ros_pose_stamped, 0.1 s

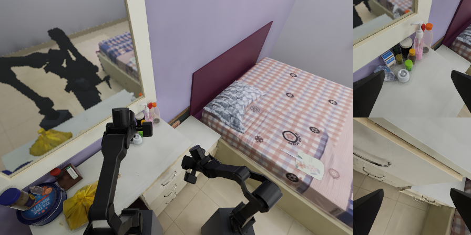R 294 -34 10, 47 32 -82, 86 -37 35, 86. L 358 233 289, 77 2 -64, 2 -100 -1, 86. Camera -97 46 885, 64 -1 -77, -2 -100 0
right_pose: {position: {x: 0.2944, y: -0.0339, z: 0.0103}, orientation: {x: 0.771, y: 0.562, z: 0.298, w: 0.010}}
right_gripper: {position: 0.0860}
left_pose: {position: {x: 0.3576, y: 0.2333, z: 0.2887}, orientation: {x: -0.905, y: -0.006, z: -0.426, w: 0.006}}
left_gripper: {position: 0.0860}

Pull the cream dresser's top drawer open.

right_pose: {position: {x: 0.2388, y: -0.0153, z: -0.0423}, orientation: {x: 0.682, y: 0.680, z: 0.268, w: 0.017}}
left_pose: {position: {x: 0.3577, y: 0.2335, z: 0.2887}, orientation: {x: -0.905, y: -0.006, z: -0.426, w: 0.006}}
